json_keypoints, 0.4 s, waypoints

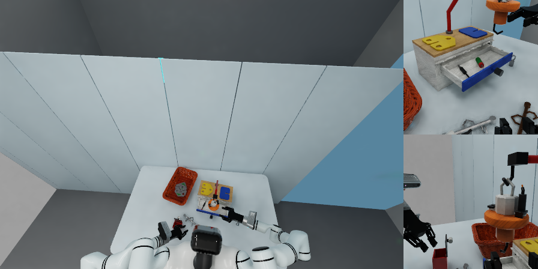R 283 -128 219, 34 92 -20, 93 -36 -5, 46. L 187 119 138, 47 -68 -57, -79 -60 7, 27. Camera -67 14 1340, 68 2 -73, 5 -100 2
{"right": {"points": [242.0, -237.8, 242.6, 252.6, -115.9, 220.5, 313.9, -139.5, 217.5]}, "left": {"points": [131.6, 199.6, 206.6, 169.0, 104.4, 139.6, 205.9, 132.6, 136.4]}}

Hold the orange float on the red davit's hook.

{"right": {"points": [253.8, -233.4, 266.3, 262.0, -111.7, 241.6, 324.1, -133.9, 241.0]}, "left": {"points": [131.4, 199.6, 206.4, 168.9, 104.7, 139.2, 205.3, 132.3, 136.1]}}
